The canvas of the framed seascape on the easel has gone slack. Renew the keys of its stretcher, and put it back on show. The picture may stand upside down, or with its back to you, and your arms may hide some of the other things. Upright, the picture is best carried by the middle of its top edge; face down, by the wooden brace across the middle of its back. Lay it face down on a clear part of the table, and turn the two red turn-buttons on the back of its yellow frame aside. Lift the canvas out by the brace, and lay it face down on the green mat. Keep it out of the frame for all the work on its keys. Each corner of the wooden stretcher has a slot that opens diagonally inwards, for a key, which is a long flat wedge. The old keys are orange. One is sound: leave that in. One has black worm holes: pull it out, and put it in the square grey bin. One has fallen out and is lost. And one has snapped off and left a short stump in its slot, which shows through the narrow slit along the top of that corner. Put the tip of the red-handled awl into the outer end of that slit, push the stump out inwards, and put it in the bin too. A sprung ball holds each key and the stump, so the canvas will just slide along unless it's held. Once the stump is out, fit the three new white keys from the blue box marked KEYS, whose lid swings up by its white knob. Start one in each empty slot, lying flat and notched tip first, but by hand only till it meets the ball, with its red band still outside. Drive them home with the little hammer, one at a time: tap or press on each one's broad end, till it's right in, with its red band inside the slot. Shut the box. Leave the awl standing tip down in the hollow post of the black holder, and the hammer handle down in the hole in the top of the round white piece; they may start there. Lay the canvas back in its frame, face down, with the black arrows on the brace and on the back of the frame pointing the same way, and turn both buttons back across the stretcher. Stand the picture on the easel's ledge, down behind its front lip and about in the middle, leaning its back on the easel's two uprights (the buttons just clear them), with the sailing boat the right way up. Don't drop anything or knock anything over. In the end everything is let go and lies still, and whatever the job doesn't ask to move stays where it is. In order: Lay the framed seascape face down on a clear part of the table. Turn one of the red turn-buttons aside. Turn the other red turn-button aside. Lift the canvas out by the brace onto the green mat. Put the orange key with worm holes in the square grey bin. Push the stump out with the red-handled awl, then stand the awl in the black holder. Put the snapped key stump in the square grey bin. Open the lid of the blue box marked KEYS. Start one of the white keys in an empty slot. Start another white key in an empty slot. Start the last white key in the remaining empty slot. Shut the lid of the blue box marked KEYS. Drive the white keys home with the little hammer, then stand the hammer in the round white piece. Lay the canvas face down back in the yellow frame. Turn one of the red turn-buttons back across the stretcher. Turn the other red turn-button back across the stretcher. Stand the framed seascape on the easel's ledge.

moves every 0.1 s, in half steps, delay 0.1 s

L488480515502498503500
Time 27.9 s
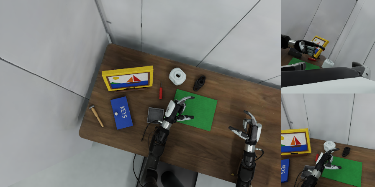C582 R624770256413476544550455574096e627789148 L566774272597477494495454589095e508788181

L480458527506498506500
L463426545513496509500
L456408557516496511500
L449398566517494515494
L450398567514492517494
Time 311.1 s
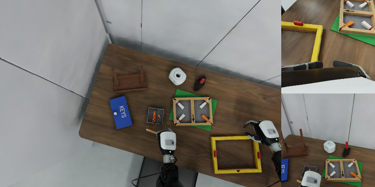C582 R637782244435575493486497599019e680753156 L530791237493599513536491593015e514787148

R454502536502492496500e462530548 L515482538513512509490
R455502538504492495500e456536547 L521486536509512511490
R447506543502492496500 L531484542510516512490
R435508551501488494500 L540480551512520516490
R452502536501490494500 L525482536509514511490
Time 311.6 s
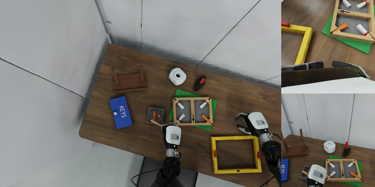C582 R627784254440579490480497598017e672758168 L535789246485597521548488587015e512789158

R454500536503490493494e450524544 L530484536509514511490
R451506543504490491494e439530549 L540486541510516515490
R432508550502488496500 L552484548510518520490
R449504532501490497500 L538486533508512512490
R457500537501492494500 L540486533508512512490e496498553
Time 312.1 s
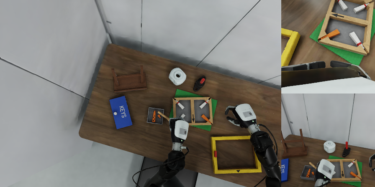C582 R615786263445583486471497596010e661762180 L542787255476593528558490581015e512789168

R453504545502492492500e442508547 L546488539508514516490e499496562
R440504555504488491500e428508555 L555488548510516520490
R445502533502490499500 L536488534509510513490
R452502536502492496493 L534490535508508512490
R455506545504492491493 L536494541510508515490
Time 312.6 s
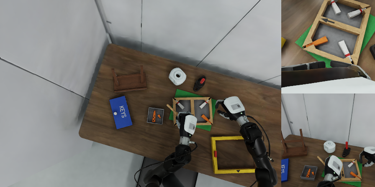C582 R604788272451586484464497593005e650763190 L551786263468588535566494575015e514788179

R442506554504488491500 L546494549509510518490
R451500534501490494500 L534494531506508510490e501490547
R458498531503492493500e456490531 L522492524506504506490e495492537
R465502534503492493500e457490530 L515496519506502506490
R461504532502494496500 L509500518504502507490
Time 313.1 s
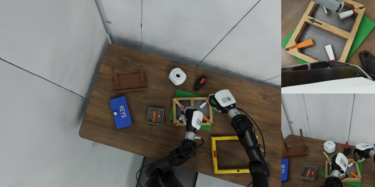C582 R595790281458589482458498591000e641759198 L558787270462583540570498571015e516787188

R463498528502494496500 L510500515505502504490
R470498524501494494500 L509496513505502504490
R482498516502496496500 L505496508
R485498514502496496500 L506500506
R487500513 L505504504
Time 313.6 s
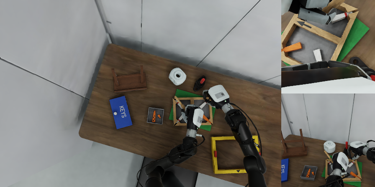C582 R589791286460590481455499589000e634757203 L559788273459581541570499571015e516786190

R485500514 L502506503
R484498512502496496500 L501508502e488500503
R484498512502496496500 L501508502e486500504
R484498512 L501510502
R489498509 L500504500
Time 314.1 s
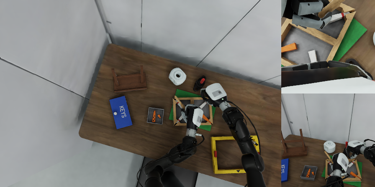C582 R586791288462591481453499588000e631755205 L559790274458581542570499571015e515786190

R493498504
R499498503
R499496503
R499496503
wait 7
R499518498 L503510501499500498490
R498536497 L504518500497500495490
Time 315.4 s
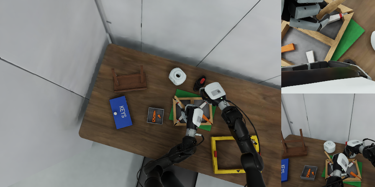C582 R585791289463591482453499588000e630754206 L559790274459580543571498571015e514786190

R500542493496500500500 L505524497494500494490
R502542489493500500500 L503524498492500495490
R509534487493502500500 L500514500
R512532485492502498500 L498506501
R510526486494502499500 L488504489
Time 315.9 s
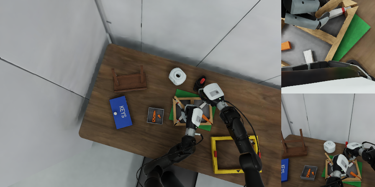C582 R586797289463591480452500588000e629755206 L560794274461583541571499570015e514786189

R509524487494502499500 L475502476
R509524487494502499500 L467512478498496504490
R509524487493502497500 L463522486495492508490
R509524487493502497500 L475524490494494506490
R509524487493500497500 L479524492493494504490
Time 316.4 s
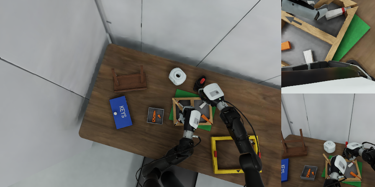C582 R585797289463591481452499588000e629756205 L557793271462583542570497571015e512787187

R509524487493502497500 L481522493493496504490
R510524489493502497500 L483522492493496504490
R511524488493502497500 L483522492493496507490
R511524488493502497500 L484522494493496507490
R511524488493502497500 L484522494494496506490
R510524489493502497500 L492518495495496503490
R510524489493502497500 L501514497495498503490
R510524489493502497500 L506510498495500503490
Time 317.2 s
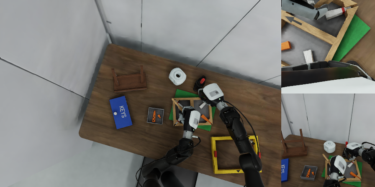C582 R585797289463591481452499588000e629756205 L556793271462582542570496571015e511787187

R511524488493502497500 L507508500
R511524488493502497500 L507504503498500501490
R510522489494502499500 L508498505
R510522489494502499500 L509492506
R509522487494502499500 L510490508
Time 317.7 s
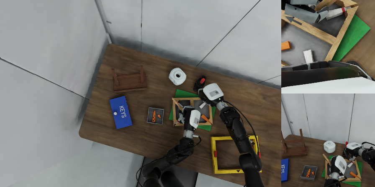C582 R585797289463591481452499588000e629756205 L557794272461582541570498571015e512787187

R509522487493502497500 L508494505
R507522488493502497500 L504498502
R509522487492502498500
R509522487493502497500
R510522489493502497500
R509522487493500497500
R509522487493502497500
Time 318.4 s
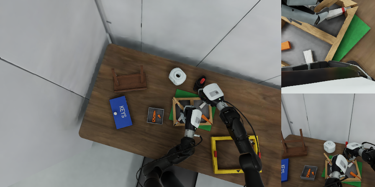C582 R585797289463591481452499588000e629756205 L558793272461582541570498571015e513787189

R510522489493502497500
R509522487493502497500
R509522487493502497500
R507522488493500497500
R507522488493500497500
R510522489493502497500
R510522489494502499500 L499504498498502497490
R510522489493502497500 L496510498496502493490
R507522488493502497500 L494506499
R510522489494502499500 L496502500
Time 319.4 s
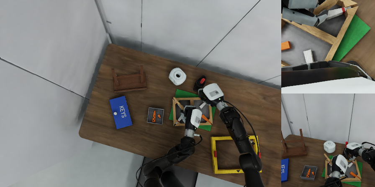C582 R585797289463591481452499588000e629756205 L559794272463584539571498571015e513787188

R509522487493502497500 L480510491499498503490
R509522487493502497500 L467516486496496505490
R507522488493502500500 L465518482496494505490
R507522488494502499500 L475512490498496504490
R510522489493502497500 L484510494
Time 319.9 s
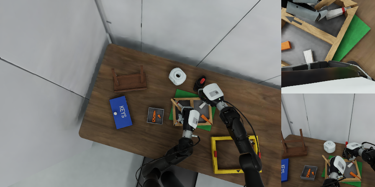C582 R585797289463591480452499588000e629756205 L556795270462585538570499572015e512787187

R510522489493502497500 L485510495
R510522489493502497500 L486510497
R510522489493502497500 L486510497
R510522489493502497500 L488508496
R511522491493502497500 L488510496
R512522490493502497500 L486510497
R511522491493502497500 L496504498501500502490
R510522489493502497500 L504500500
R511522491493502497500 L508496502503502501490
R511522491494502499500 L511494502
R511522488494502499500 L513486509502502499490
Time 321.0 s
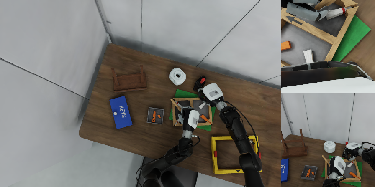C582 R585797289463591480451499587000e629756205 L556795270462584538570500572015e511787187

R512522490494504499500 L519480514502504496490
R512522490493504497500 L514484510
R510522489493502497500 L506490506
R510522489493502497500 L501496502
R511522488493502497500
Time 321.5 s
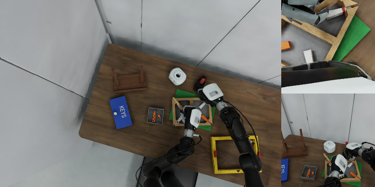C582 R585797289463591480451499587000e629756205 L558793272463584539571498571015e513786189

R511522488493502497500
R512522490493502497500
R510522489493502497500
R512522490493502497500
R511522488493502497500
R510522489493502497500
R512522490493502497500
R511522488493502497500
R511522491493502497500
R502506496497502499500 L502476499
R494490502500500500500 L501454497
R498472501 L511434502507506503490
R503454501 L528426506512514507490
R510452501500500507500 L540436507514518510490
R517456501499502513500 L546446509516520511490
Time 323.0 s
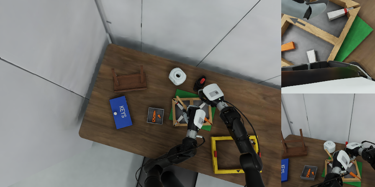C582 R585795287464591478451502587000e630755206 L562781272464582544575498566015e514785194

R536476493492502521500 L549474509516522511490
R547490489488502529500 L549494509516522511490e477484538
R550498492487504525500 L540522507512518511490e471486533
R544502495490504518500 L527530509510516512490
R527498497494502513500 L521532508508512509490
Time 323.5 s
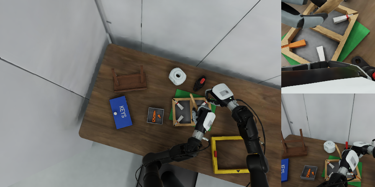C582 R593791286449581472452501588000e636754205 L573778273467573560586497551015e512782201

R517496496496502512500 L515528505507508507490
R509494499498502508500 L508518502503504505490
R503494501 L501518502
R501492502e513490501 L499518503
R498492501e514488503 L500520500
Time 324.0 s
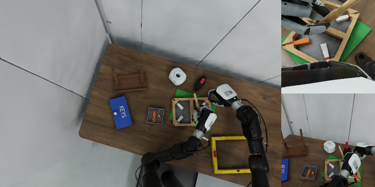C582 R596792285444577469452500588000e638753204 L577783274468569564589499546015e511782202

R504494502 L500520500501502502490
R500490504 L501520497
R499488506 L499520498
R496488505 L497516499
R496488505 L497510499
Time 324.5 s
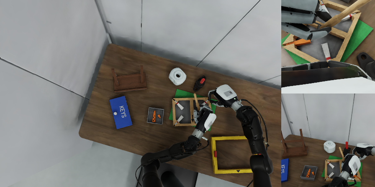C582 R596792284445577469452501588000e640753204 L577786275468569565589499545015e510782201

R498488504 L497504499
R498488504
R498488504
R498488504
R496488505
R498488504
R498490504
R498490504
R498490504
R496488505
R496488505
